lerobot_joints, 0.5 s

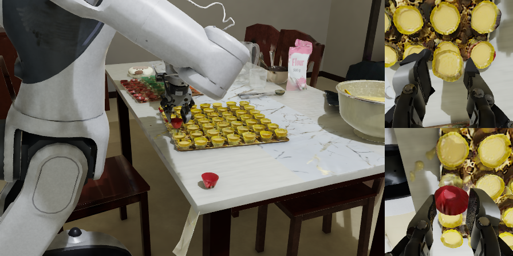R joints -25 -67 0 -106 -34 0 68, 273 59 62, 2 34 -94, 100 -8 0, 38. L joints -6 -27 30 -99 50 -47 -17, 347 267 78, -5 -34 -94, -99 12 1, 37. Camera -46 -941 450, 32 87 -37, 94 -35 0
{"right_j1.pos": -25.2, "right_j2.pos": -66.9, "right_j3.pos": -0.2, "right_j4.pos": -106.4, "right_j5.pos": -34.2, "right_j6.pos": 0.4, "right_j7.pos": 68.1, "right_grip.pos": 32, "left_j1.pos": -6.2, "left_j2.pos": -26.7, "left_j3.pos": 29.6, "left_j4.pos": -99.0, "left_j5.pos": 49.6, "left_j6.pos": -47.0, "left_j7.pos": -17.2, "left_grip.pos": 31}

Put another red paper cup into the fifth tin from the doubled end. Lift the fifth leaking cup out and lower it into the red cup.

{"right_j1.pos": -25.1, "right_j2.pos": -67.9, "right_j3.pos": -0.6, "right_j4.pos": -105.5, "right_j5.pos": -34.2, "right_j6.pos": 0.2, "right_j7.pos": 68.0, "right_grip.pos": 29, "left_j1.pos": -8.9, "left_j2.pos": -27.1, "left_j3.pos": 33.0, "left_j4.pos": -98.4, "left_j5.pos": 50.0, "left_j6.pos": -46.6, "left_j7.pos": -15.3, "left_grip.pos": 28}
